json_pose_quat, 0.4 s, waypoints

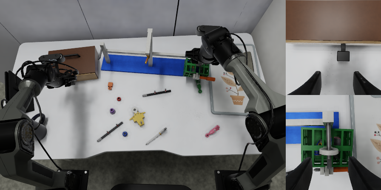R 434 -202 181, 37 -5 -93, -12 -99 1, 45. L 388 358 102, 34 5 -94, 13 -99 -1, 41. Camera 3 -5 844, 40 4 -92, 0 -100 -4
{"right": {"position": [0.434, -0.202, 0.181], "rotation": [0.017, 0.980, -0.056, 0.189], "gripper": 0.045}, "left": {"position": [0.388, 0.358, 0.102], "rotation": [0.016, -0.983, -0.061, -0.174], "gripper": 0.041}}

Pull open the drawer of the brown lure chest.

{"right": {"gripper": 0.046}, "left": {"position": [0.398, 0.350, 0.098], "rotation": [0.012, -0.986, -0.056, -0.157], "gripper": 0.040}}
